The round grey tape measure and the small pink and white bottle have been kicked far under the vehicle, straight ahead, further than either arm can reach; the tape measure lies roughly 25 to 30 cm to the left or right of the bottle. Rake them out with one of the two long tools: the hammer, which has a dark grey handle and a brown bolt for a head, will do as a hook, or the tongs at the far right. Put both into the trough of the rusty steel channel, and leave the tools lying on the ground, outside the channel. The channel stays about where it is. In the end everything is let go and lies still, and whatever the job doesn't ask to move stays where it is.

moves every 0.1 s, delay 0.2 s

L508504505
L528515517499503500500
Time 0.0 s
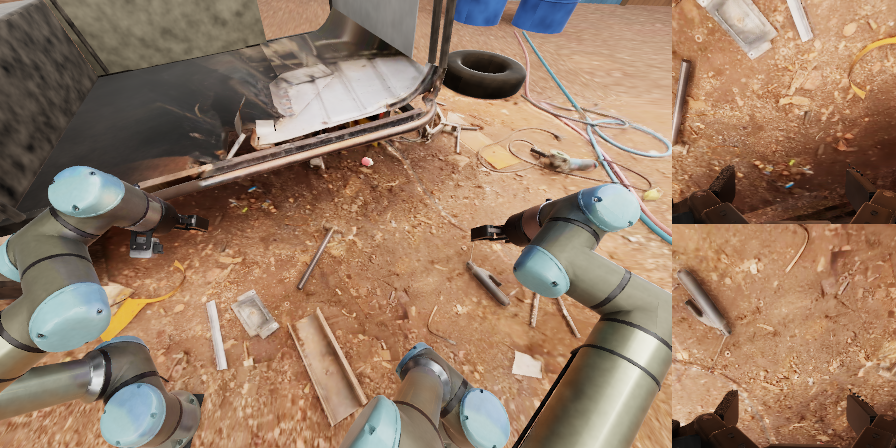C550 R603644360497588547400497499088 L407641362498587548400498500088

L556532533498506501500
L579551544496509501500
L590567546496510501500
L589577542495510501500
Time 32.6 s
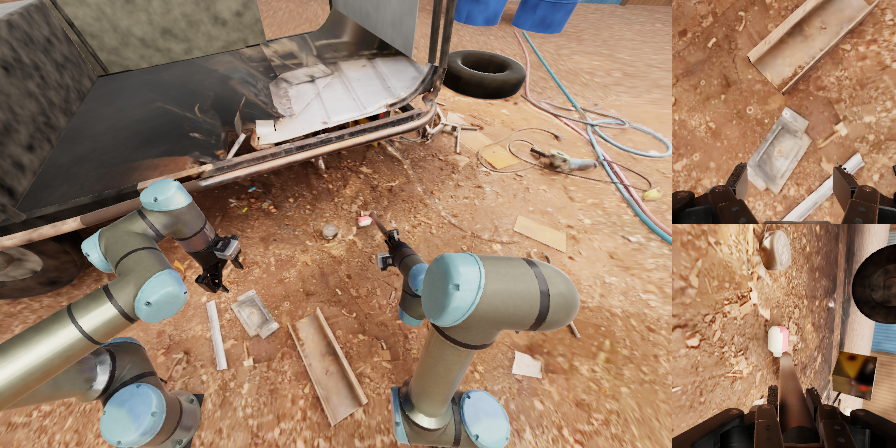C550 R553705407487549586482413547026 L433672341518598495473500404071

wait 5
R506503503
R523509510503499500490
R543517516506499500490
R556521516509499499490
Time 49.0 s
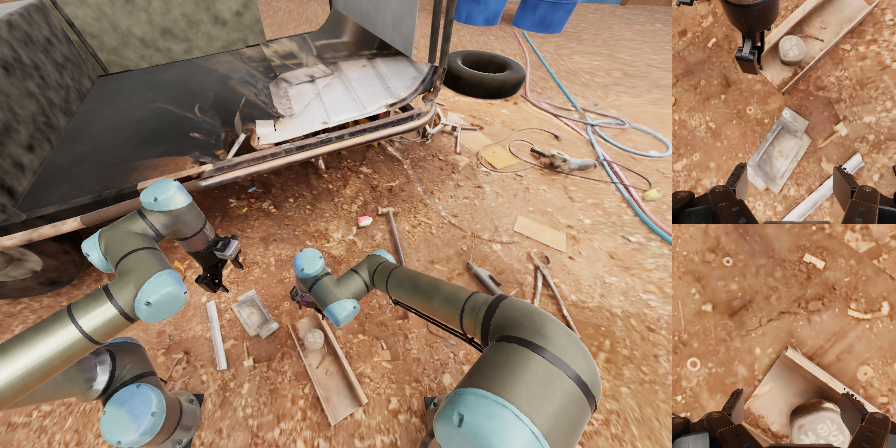C550 R486723350500600500586500449080 L433672341518598495473500404071

R544499648500530500500
R560503646500530500500
R544504591500519500500
R552506584500519500500
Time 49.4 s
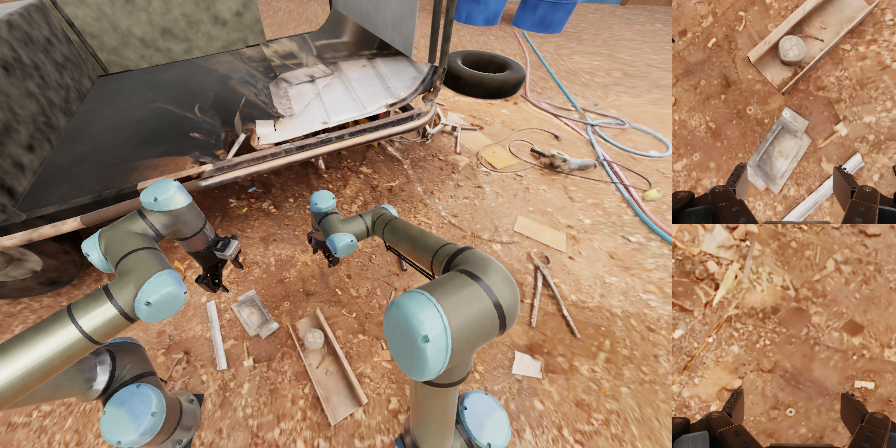C550 R499722403500600500562500422080 L433672341518598495473500404071

R562509583500520500500
R586511607500525500500
R579513583499521500500
R564510560500516500500
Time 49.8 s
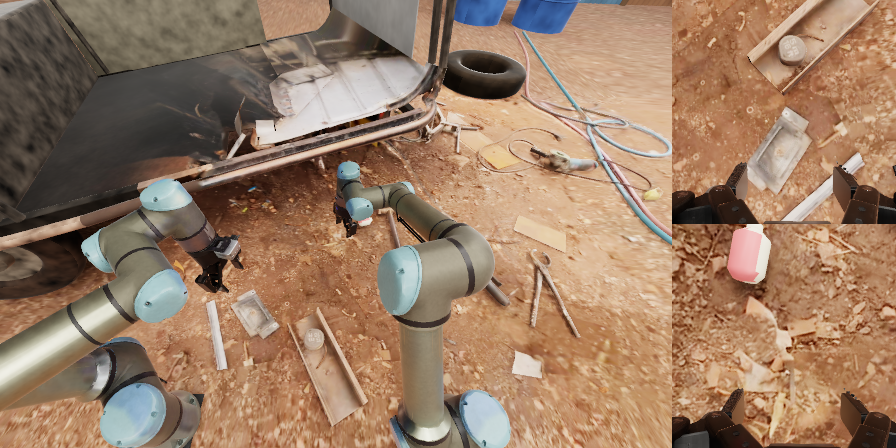C550 R517724431500600500543500410080 L433672341518598495473500404071

R542508535500511500500
R519504514500504500500
R505502503
hold
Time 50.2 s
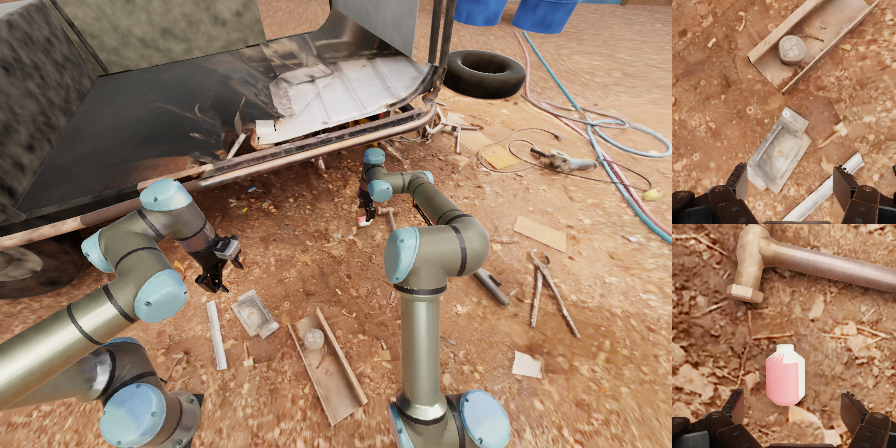C550 R538727452500600500525500403080 L433672341518598495473500404071

hold
hold
R502514501500499500500
R506539502500496500500
R507549502500495500500
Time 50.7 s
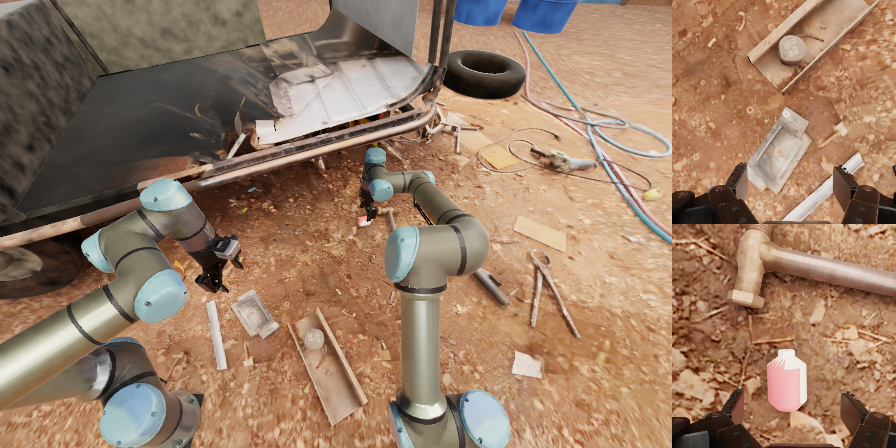C550 R538728453500600500526500403080 L433672341518598495473500404071

R505534500499496500500
R502510500
hold
hold
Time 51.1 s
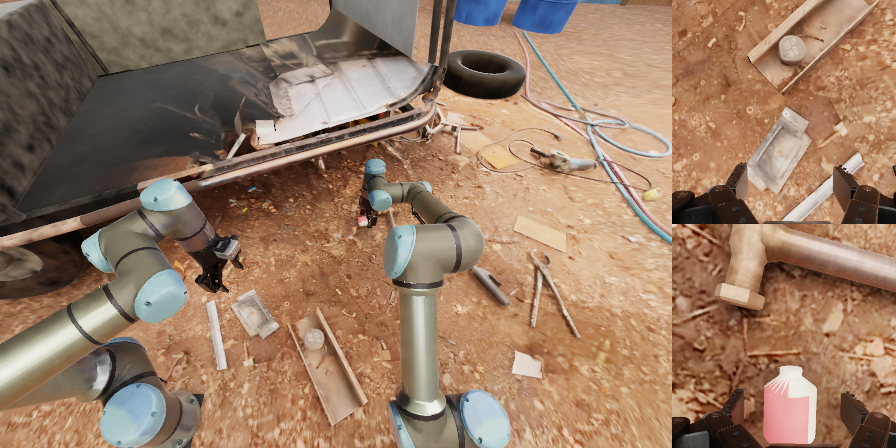C550 R540740453500600500530500405080 L433672341518598495473500404071

hold
R500500500500500500460
R500500500500500500460
R500500500500500500460
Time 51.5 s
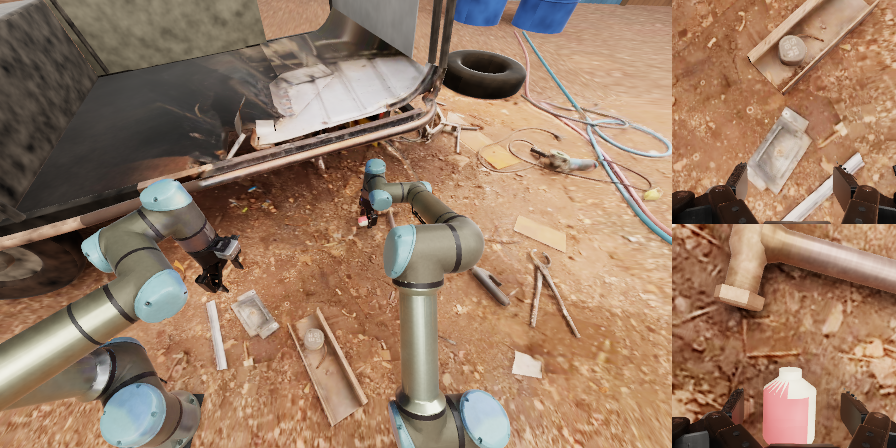C550 R540740453500600499531499405078 L433672341518598495473500404071

R500500500500500500460
R500500500500500500460
R500500500500500500461
R500500500500500500461
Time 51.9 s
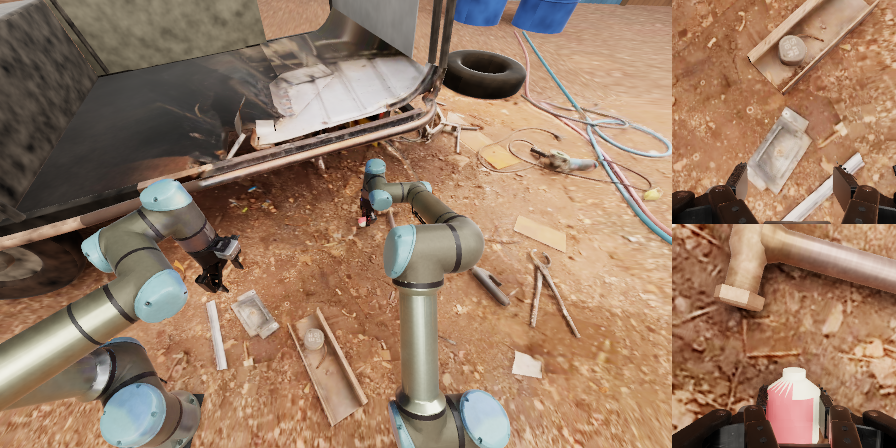C550 R540740453500600499531499405040 L433672341518598495473500404071

R495498496500499500461
R482493485500494500490
R463485467500487500490
R444476447501479500490
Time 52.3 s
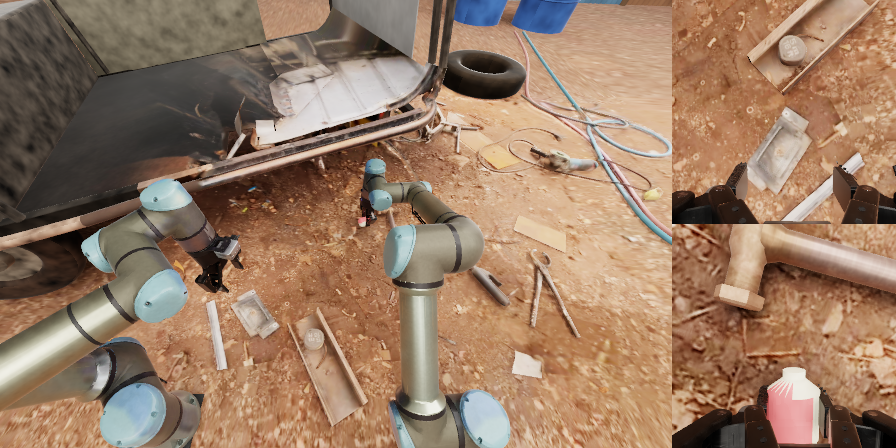C550 R539740452500600499532499405039 L433672341518598495473500404071

R433471428501473500490
R426468409501468500490
R426468391500464500490
R430470374500460500490
